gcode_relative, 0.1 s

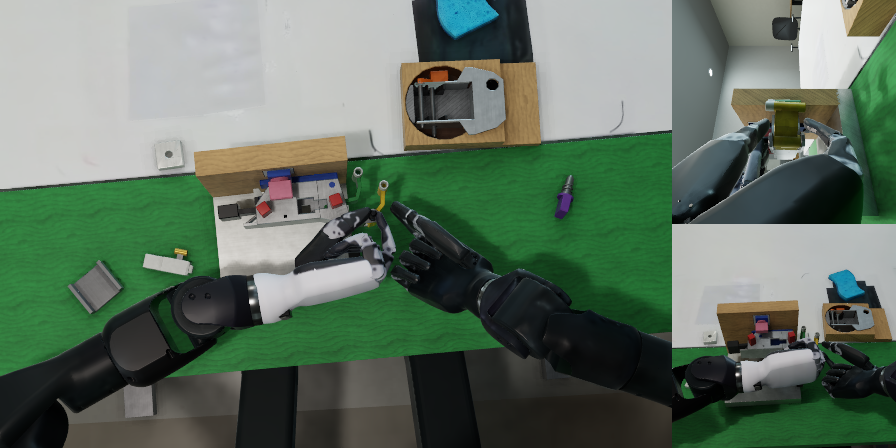R 465 -62 99, 71 70 0, 0 0 -100, 33, tips 6 95 173, 8 146 187, -6 94 121, -25 98 124, -43 98 120. L 457 -32 125, 89 -38 -26, -39 -92 2, 6, tips 5 122 161, 5 155 166, 14 113 108, 34 116 106, 51 119 104. Camera 306 23 1218, 13 -1 -99, -5 -100 0

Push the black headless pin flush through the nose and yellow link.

T1 G91 G1 X0.2 Y-0.4 Z-0.9 A0.0 B0.1 C0.1 S39.5
T2 G91 G1 X0.0 Y0.0 Z0.0 A0.0 B0.0 C0.0 S0.0
